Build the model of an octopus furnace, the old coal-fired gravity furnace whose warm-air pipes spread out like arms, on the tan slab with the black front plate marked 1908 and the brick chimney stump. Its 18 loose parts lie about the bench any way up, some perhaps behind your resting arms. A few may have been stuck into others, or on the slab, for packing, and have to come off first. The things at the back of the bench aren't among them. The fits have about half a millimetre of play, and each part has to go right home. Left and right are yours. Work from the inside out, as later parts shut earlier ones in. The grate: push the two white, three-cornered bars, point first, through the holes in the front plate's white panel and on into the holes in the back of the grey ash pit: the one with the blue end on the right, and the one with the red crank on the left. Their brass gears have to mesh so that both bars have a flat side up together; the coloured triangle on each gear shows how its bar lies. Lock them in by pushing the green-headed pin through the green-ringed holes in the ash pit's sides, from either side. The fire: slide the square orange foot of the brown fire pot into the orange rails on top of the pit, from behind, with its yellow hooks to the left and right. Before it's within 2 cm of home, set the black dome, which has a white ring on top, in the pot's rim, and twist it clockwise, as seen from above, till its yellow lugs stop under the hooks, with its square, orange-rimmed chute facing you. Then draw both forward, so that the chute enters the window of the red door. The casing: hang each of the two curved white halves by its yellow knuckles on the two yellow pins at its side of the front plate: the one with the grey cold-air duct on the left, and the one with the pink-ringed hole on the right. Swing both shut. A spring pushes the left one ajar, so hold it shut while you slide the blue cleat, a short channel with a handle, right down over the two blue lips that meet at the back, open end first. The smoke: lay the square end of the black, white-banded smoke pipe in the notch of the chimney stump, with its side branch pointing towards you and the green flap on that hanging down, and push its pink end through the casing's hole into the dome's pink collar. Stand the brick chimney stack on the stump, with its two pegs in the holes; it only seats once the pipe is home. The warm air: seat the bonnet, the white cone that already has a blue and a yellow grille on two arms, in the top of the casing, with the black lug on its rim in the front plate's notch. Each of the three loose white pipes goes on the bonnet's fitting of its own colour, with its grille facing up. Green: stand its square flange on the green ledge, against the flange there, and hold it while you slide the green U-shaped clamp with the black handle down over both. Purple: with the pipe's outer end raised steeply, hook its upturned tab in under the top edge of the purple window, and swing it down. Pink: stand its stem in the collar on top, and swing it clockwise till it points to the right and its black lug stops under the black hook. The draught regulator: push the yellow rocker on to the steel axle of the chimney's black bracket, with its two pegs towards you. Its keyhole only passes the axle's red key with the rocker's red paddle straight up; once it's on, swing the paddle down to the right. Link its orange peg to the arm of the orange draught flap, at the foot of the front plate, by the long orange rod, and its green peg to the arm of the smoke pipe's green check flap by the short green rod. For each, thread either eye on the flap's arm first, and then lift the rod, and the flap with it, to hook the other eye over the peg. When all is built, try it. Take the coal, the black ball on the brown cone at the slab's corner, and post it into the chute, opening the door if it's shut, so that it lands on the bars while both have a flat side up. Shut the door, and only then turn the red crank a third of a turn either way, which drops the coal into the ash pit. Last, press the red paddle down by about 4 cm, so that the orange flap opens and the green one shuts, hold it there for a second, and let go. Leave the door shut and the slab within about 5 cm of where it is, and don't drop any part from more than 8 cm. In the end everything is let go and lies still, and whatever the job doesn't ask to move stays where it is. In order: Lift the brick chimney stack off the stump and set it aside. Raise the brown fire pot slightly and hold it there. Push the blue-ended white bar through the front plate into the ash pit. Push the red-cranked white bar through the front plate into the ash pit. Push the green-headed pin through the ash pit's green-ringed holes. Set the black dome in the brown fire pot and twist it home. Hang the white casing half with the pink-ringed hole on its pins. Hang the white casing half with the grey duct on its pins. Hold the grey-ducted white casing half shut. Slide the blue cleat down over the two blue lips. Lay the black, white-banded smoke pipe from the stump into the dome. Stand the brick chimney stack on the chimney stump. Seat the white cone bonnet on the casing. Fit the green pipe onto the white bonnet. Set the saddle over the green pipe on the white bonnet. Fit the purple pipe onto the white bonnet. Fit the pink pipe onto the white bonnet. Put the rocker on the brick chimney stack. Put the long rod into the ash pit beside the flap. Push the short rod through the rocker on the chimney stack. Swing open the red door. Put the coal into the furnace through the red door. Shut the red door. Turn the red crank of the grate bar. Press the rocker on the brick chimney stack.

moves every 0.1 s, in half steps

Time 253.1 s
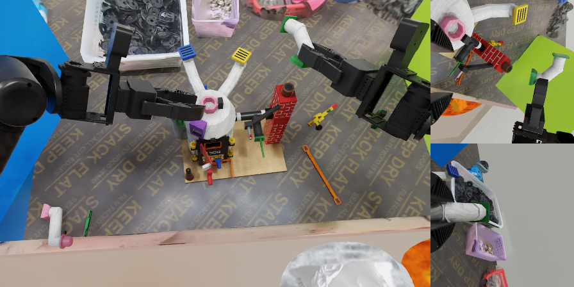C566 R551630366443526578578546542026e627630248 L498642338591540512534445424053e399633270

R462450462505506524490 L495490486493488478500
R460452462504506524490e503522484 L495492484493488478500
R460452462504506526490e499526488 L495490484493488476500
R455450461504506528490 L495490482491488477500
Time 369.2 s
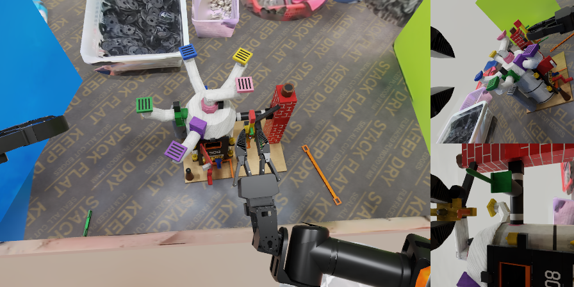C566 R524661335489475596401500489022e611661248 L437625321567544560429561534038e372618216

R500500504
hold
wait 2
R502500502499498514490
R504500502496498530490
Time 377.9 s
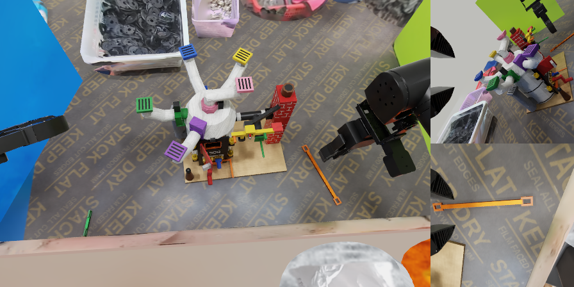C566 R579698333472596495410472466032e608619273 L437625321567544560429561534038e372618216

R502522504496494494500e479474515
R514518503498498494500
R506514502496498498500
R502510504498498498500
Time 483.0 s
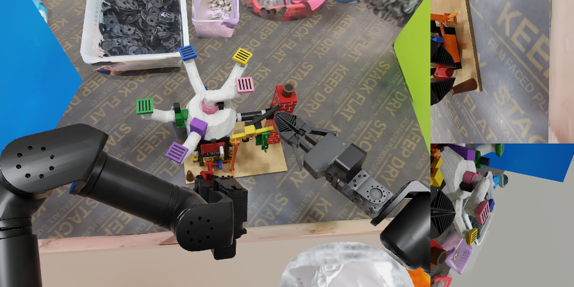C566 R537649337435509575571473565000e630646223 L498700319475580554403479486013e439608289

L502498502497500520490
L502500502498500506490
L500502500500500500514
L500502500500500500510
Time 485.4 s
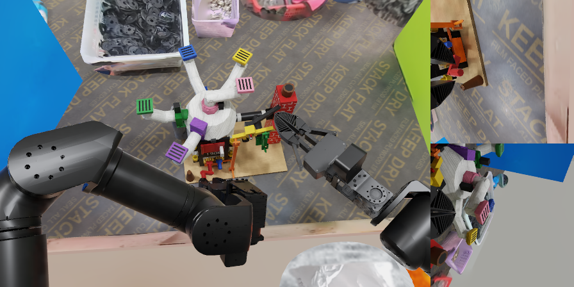C566 R537649337435509575571473565000e630646223 L501692314468579552406470487021e445604289

R504512500500498500500
R506524500
R508530501
R510532501
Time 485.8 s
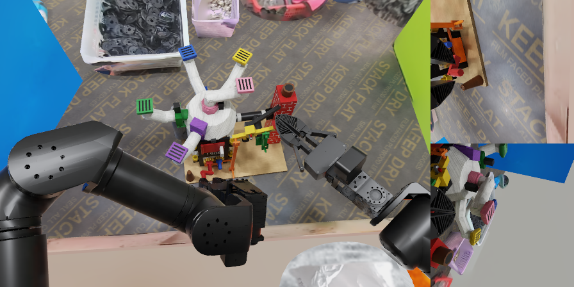C566 R538653337434508575571473565000e630646222 L501692314468579552406470487021e445604289

R512532501
R510532499
R510532499
R506530500
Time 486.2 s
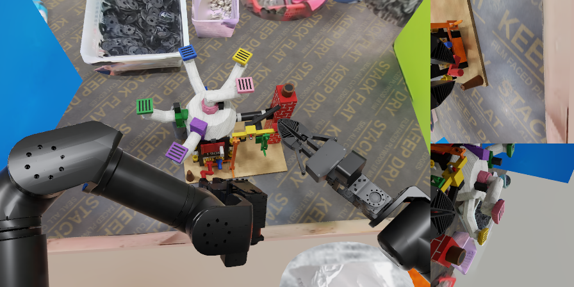C566 R540658337434508575571473565000e629648221 L501692314468579552406470487021e445604289

R506528500
R502524500
R502516500
R500514498
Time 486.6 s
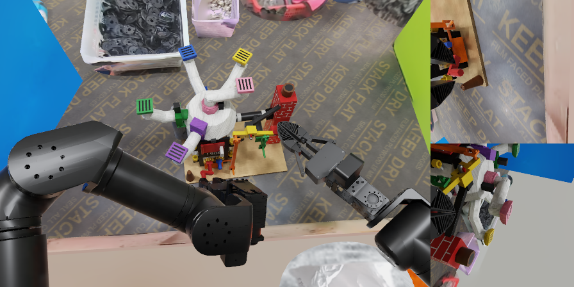C566 R541661337434508575571473565000e629649220 L501692314468579552406470487021e445604289

R500514498
R500518498
R500518498
R500516498
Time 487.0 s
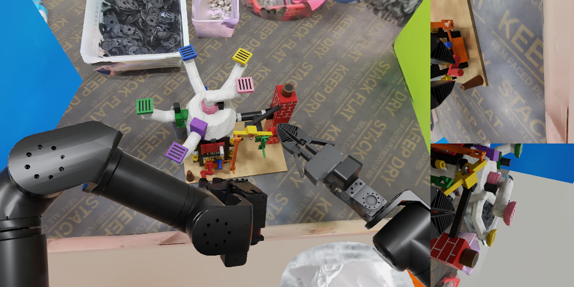C566 R541663337434508575571473565000e628650220 L501692314468579552406470487021e445604289

R500510498
R500506500
R500504500
R500504500
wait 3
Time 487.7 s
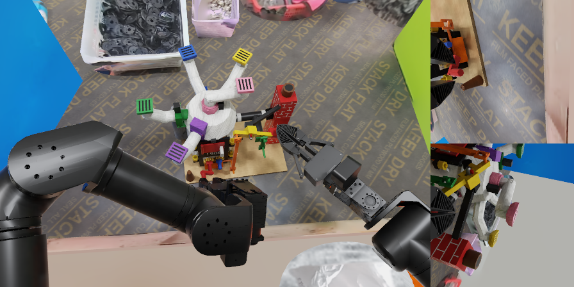C566 R541664337434509575571473565000e628651220 L501692314468579552406470487021e445604289

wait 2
L482488493500506496500
L461476484497510490500
L445468479497512486500
L442466478497514486500
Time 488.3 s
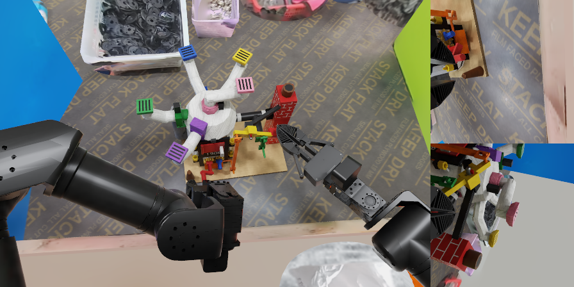C566 R541664337434509575571473565000e628651220 L493688311477582553403477494021e430600286

L440466476497516486500e399452456
L438464476497514486500e394454445
L436462476497514488500
L438464478497514486500
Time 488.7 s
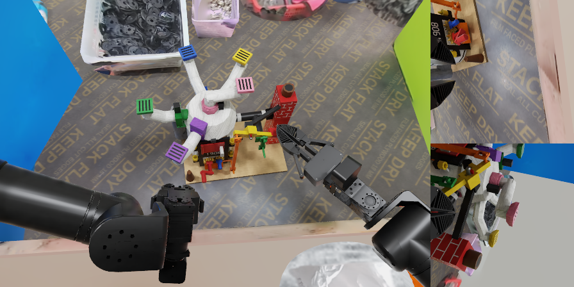C566 R541664337434509575571473565000e628651220 L482681306492585553401487505021e408593274

L438464478499514486540
L438464478499514486540
L438464478497512486540
R500496498 L439462480497512486540
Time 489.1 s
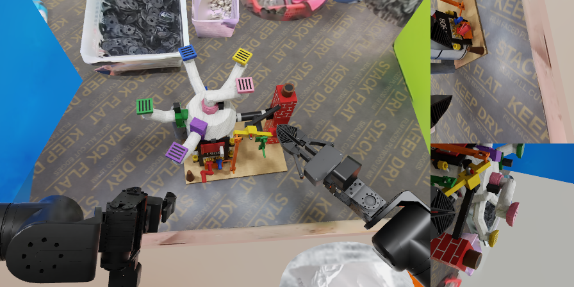C566 R541664337434509575571473565000e628651220 L470674301505586551401497516064e387596253

R500490498 L440462478497512486535
R500486500 L440464478497512484525
R500480500 L441462482499512484513
R498474500 L439462484499512484500
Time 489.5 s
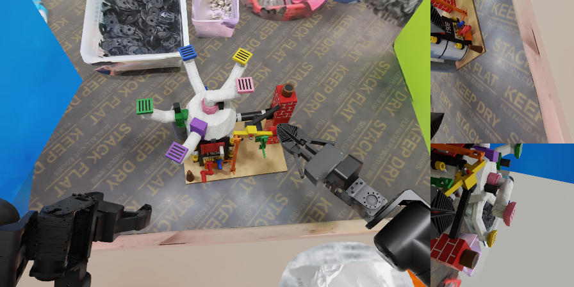C566 R541662337434509575571474566000e629649220 L458667295519586547404507527094e374608232

R498470500 L441460484499512484500
R494468500 L464474494499506490500
R492464501 L488488505
R488462499
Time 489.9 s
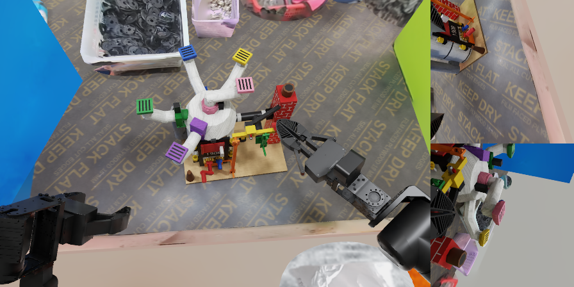C566 R540657337434509575571474566000e630648221 L452663294526585546406512530095e372617223

R486462499
R486462499
R488460499
R498456496
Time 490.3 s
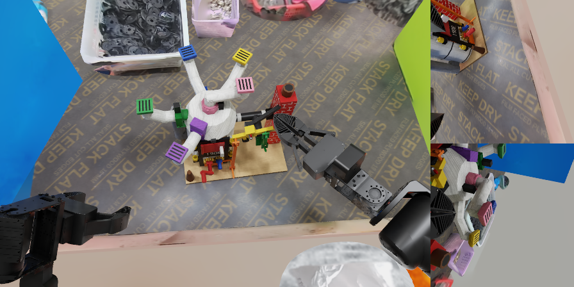C566 R537650336434509575571474566000e630645222 L452663294526585546406512530095e372617223

R506452494
R529456478e522448473
R546466461e529422450
R534482468
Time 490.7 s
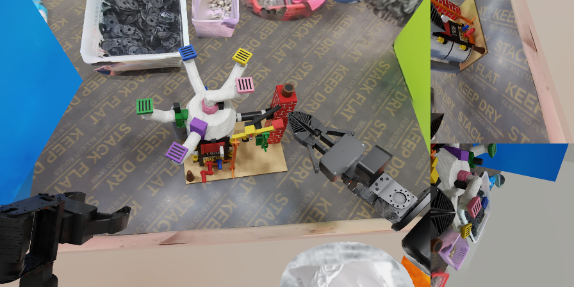C566 R543642332434508575571473565000e634636216 L452663294526585546406512530095e372617223

R532490468
R546484459
R540484469
R542482469500502500540
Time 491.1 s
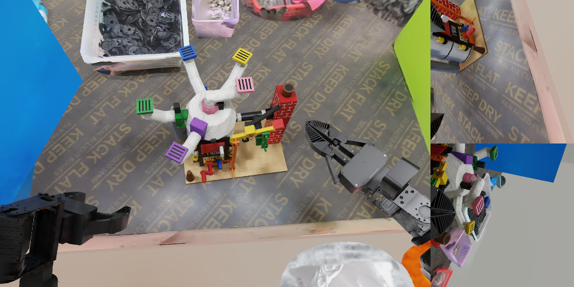C566 R550639325434509574570474566003e632640205 L452663294526585546406512530095e372617223

R546480459500500500540
R540482469502502500540
R536482472502502500540
R538484468500500500540
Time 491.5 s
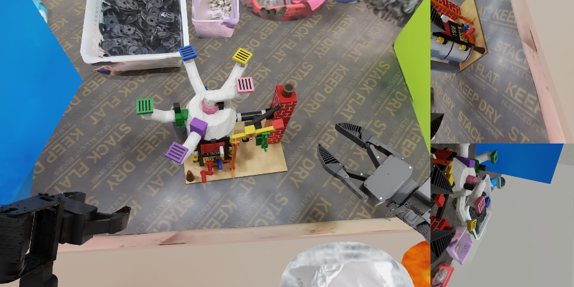C566 R558636318434509574570474566054e628645194 L452663294526585546406512530095e372617223

R540484469500500500540
R523490483500500500533
R517490485500502500521
R515492483500500500510
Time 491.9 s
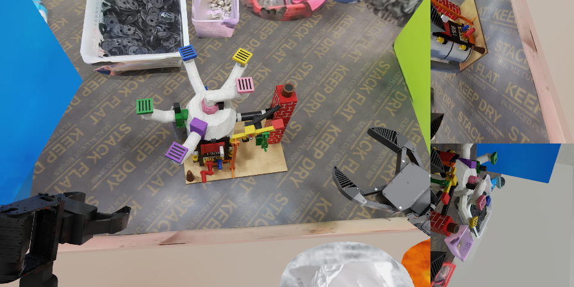C566 R563634314434509574571474566092e625647188 L452663294526585546406512530095e372617223

R517492483
R515492487
R513492489
R509496491
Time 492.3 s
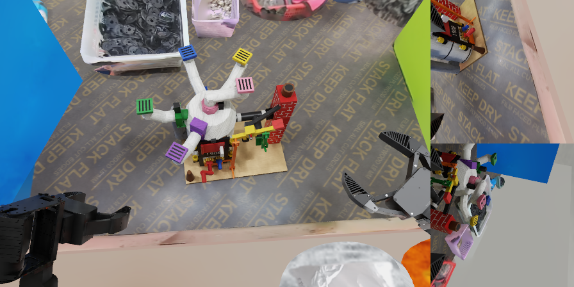C566 R566633312434509574571474566094e623647184 L452663294526585546406512530095e372617223

R507496492
R507496492
R507496492
R508496494
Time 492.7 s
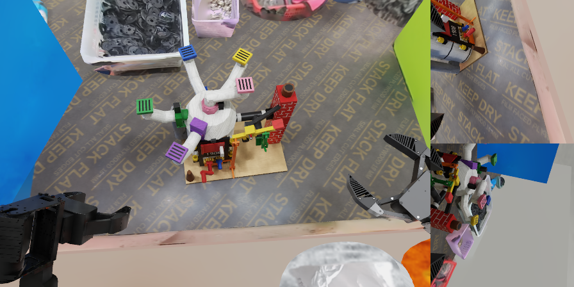C566 R568632311434509574571474566094e623648183 L452663294526585546406512530095e372617223

R504498496
hold
hold
hold
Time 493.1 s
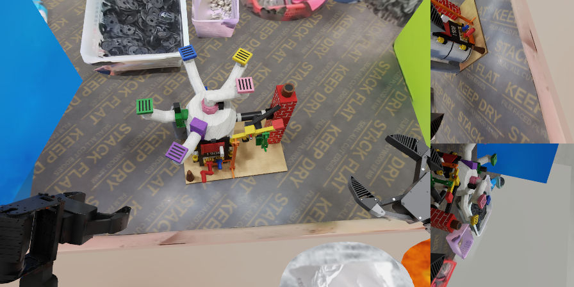C566 R568632310434509574571474566094e622648182 L452663294526585546406512530095e372617223

hold
hold
hold
hold
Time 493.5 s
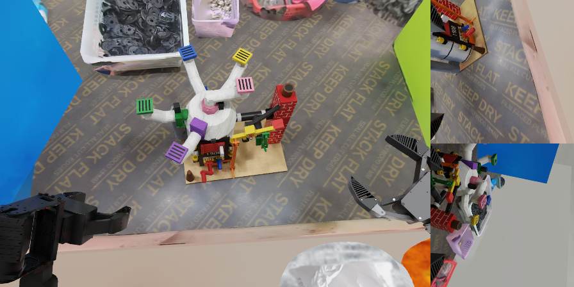C566 R568632310434509574571474566094e622648182 L452663294526585546406512530095e372617223

hold
hold
hold
hold
